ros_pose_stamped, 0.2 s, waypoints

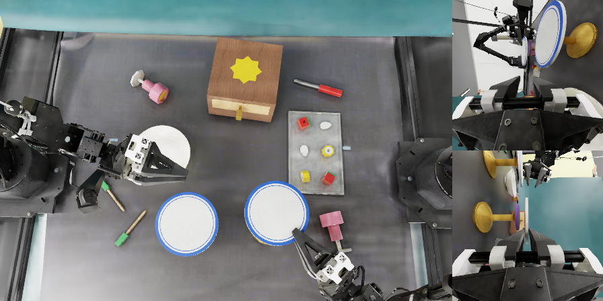R -131 -130 112, 72 70 -1, 0 1 100, 6. L -26 97 134, -26 -95 -19, -7 22 -97, 25. Camera -173 1 787, 29 1 -96, 3 -100 -1
right_pose: {position: {x: -0.1307, y: -0.1296, z: 0.1116}, orientation: {x: 0.272, y: 0.656, z: 0.648, w: 0.277}}
right_gripper: {position: 0.0057}
left_pose: {position: {x: -0.0261, y: 0.0966, z: 0.1342}, orientation: {x: -0.055, y: -0.769, z: 0.623, w: 0.127}}
left_gripper: {position: 0.0255}

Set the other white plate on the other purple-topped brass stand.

right_pose: {position: {x: -0.1405, y: -0.1292, z: 0.1087}, orientation: {x: 0.272, y: 0.654, z: 0.652, w: 0.273}}
right_gripper: {position: 0.0000}
left_pose: {position: {x: -0.0261, y: 0.0966, z: 0.1343}, orientation: {x: -0.055, y: -0.769, z: 0.624, w: 0.127}}
left_gripper: {position: 0.0264}
